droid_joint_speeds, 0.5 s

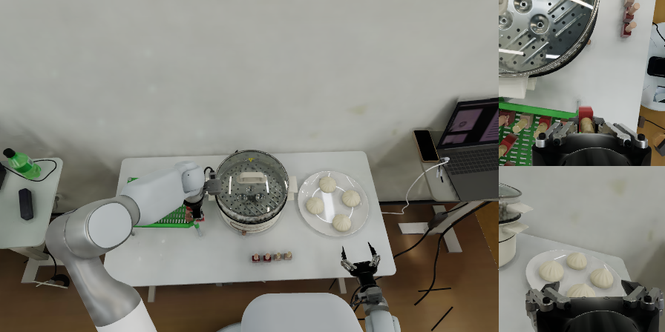R joints -107 69 50 118 12 -4 -7, 389 -383 174, 95 -2 -32, 7 -96 25, 90. L joints 112 71 -53 -91 -75 27 43, 491 189 245, 0 1 -100, -99 -10 0, 21. Camera 76 37 1348, 49 -3 -87, -3 -100 1

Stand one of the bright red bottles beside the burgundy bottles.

[0.00, 0.00, 0.00, 0.00, 0.00, 0.00, 0.00, 0.00, 0.13, 0.16, -0.07, -0.14, -0.21, 0.06, -0.33, 0.81]
